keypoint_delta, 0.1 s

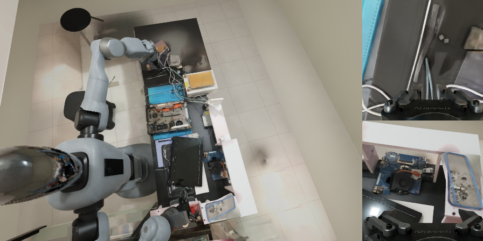R 71 860 -160, 55 81 18, 31 -1 -95, 102. L -182 1129 805, 18 98 11, -52 0 86, 24. Camera 1165, 0 96 29, 100 0 0

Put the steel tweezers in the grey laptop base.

L501509501499500504504500496
